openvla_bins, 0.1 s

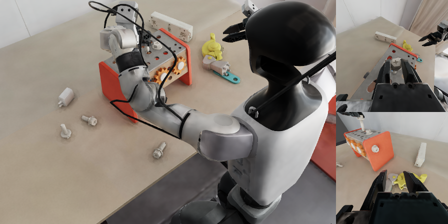R 190 -250 1033, -91 20 36, 11 -72 68, 38. L -66 -221 901, 38 -31 87, 92 16 -35, 23. Camera 780, 0 -62 -78

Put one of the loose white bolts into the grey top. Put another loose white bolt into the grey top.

128 128 128 128 128 128 122 129 128 129 128 128 128 16
